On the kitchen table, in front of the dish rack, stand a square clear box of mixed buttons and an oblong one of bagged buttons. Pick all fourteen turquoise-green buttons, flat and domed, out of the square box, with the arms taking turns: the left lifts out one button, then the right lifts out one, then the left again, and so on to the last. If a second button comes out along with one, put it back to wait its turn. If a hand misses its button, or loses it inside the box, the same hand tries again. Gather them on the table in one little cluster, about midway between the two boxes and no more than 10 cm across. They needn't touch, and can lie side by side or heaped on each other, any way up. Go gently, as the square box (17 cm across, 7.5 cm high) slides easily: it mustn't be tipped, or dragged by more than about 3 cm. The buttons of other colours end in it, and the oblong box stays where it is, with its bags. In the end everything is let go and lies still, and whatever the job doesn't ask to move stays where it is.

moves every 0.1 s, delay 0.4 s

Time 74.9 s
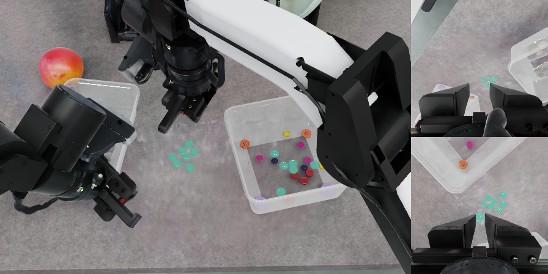C557 R490659359501600507454506412014 L468655328533589531432500573029

R496535503501504499490
R498526503
R499519502
R500512502501501499514
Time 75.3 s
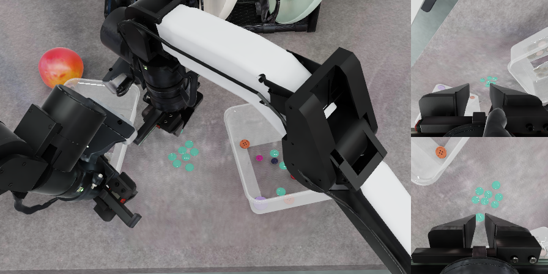C557 R482669359503600505443506418014 L468655328533589531432500573029

R501509502501500499505
R502497501
R502487501
R505474499501501499500
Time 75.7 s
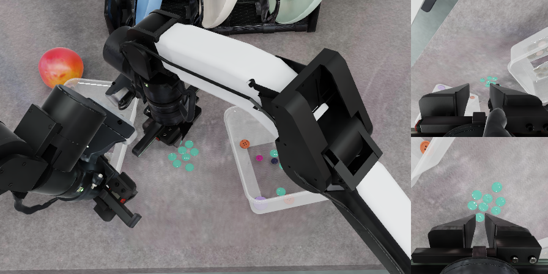C557 R481678360503600505440506420015 L468655328533589531432500573029

R509469497502502500500
R510470498
R508478499
R512487498501502499511
